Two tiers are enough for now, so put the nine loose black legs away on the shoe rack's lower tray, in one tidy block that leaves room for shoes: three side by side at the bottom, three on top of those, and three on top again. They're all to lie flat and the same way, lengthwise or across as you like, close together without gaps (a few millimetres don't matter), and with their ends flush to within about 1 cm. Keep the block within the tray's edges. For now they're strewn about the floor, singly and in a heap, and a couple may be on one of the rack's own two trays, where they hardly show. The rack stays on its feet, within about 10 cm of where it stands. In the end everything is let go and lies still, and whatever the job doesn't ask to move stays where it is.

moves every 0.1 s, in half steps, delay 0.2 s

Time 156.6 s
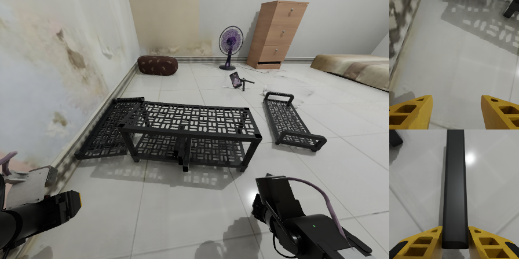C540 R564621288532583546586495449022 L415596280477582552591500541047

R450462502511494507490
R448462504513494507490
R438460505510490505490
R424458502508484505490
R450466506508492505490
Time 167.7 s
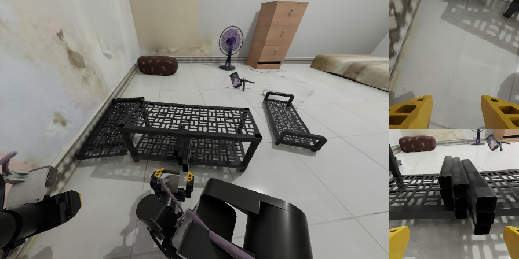C540 R485613318509511599599504490093 L415596280477582552591500541047

R512518503493496493500
R512518503493496493500
R512518503493496493500
R512516503495498492500
R512516503495498492500
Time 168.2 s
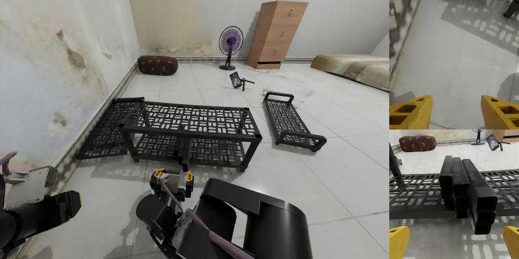C540 R485613318509511599599504491093 L415596280477582552591500541047

R512516503496498494500
R512516505496498494500
R512516503496498494500
R512516503495498492500
R514516503496498494500
R514516505496498494500
R512516503496498494500
R512516503495498492500
R512516503496498494500
R512516503496498494500
R512516503496498494500
R512516503496498494500
R518522504493496491500
R520526504491496489500
R520528502491494489500
R516524501493494491500
R514518499493496493500
R510512497496496494500
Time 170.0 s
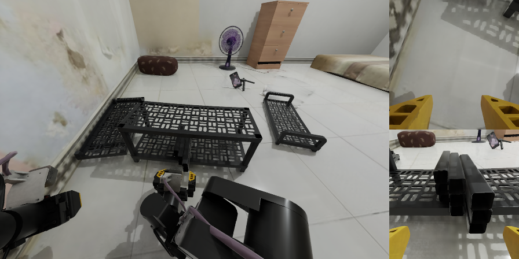C540 R487615319508514599600500491093 L415596280477582552591500541047

R500500496500498498500
R492490495502500504500
R492490497
R496490498
R496490498
R496490498
R496490498
R496490498
R496492498
R496492498
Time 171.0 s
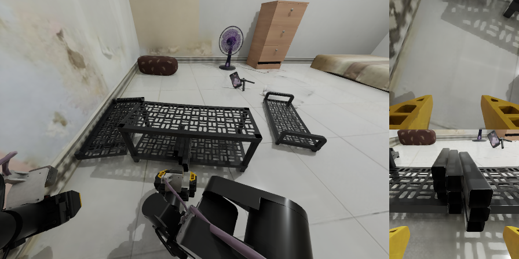C540 R488616319509514599600499491093 L415596280477582552591500541047

R496494498
R496494498
R496494498
R496494498
R496494498
R496494498
R498494498
R500496500
R500496500
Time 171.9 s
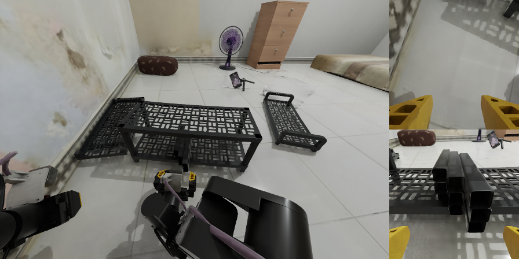C540 R487615319509514599600500491093 L415596280477582552591500541047

R500496500
R500496500
R500496500
R500496500
R500496500
R500496500
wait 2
R502496504
R503496510504500500500
R504496526
R508500544506500496500
R509510555503500490500
R511520561501498486500
R507528560501496484500
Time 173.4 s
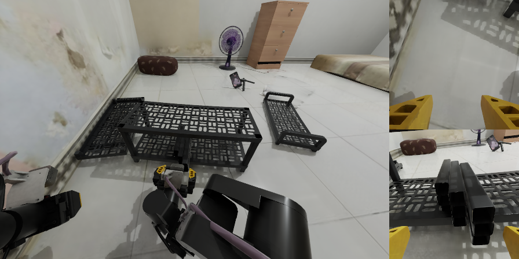C540 R487611323510508599599508490093 L415596280477582552591500541047

R503524558501494486500
R503526558501494484500
R503524560501494484500
R502524554501494486500
R502526548501494486500
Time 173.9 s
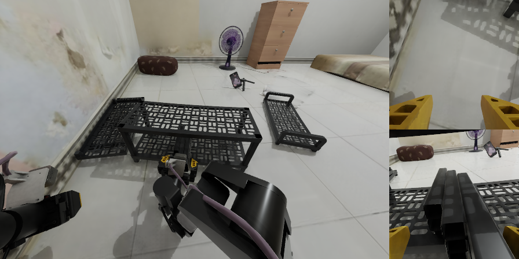C540 R489610334511504599599507488093 L415596280477582552591500541047

R502526544499494486500
R502528544497494486500
R504528544497494488500
R504530544495494488500
R504534544493494489500
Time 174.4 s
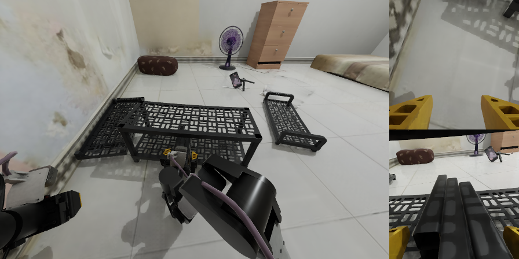C540 R489609342511501599599506489093 L415596280477582552591500541047

R504534544493494489500
R504532544495494490500
R504534544495494490500
R506536544495496488500
R505536542493496489500
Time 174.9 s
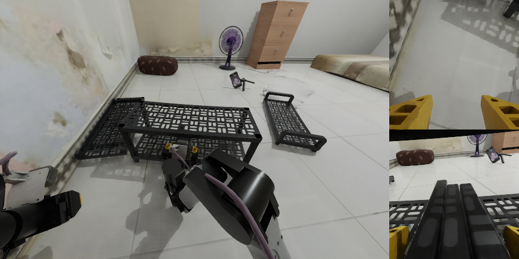C540 R490609350511501599599506489093 L415596280477582552591500541047

R505538532493496489500
R506540528493494489500
R506540526493494489500
R506540526493496489500
R506542528493496489500
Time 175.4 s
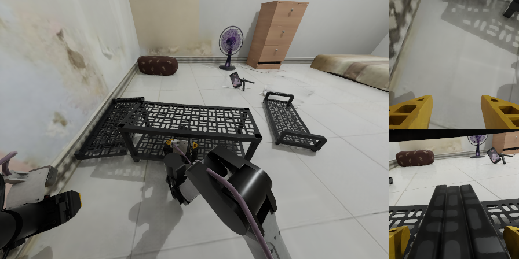C540 R490608355510501599599506490093 L415596280477582552591500541047

R506540528493496489500
R506540526493496489500
R508540523493496491500
R508542521493496491500
R507542515493496491500
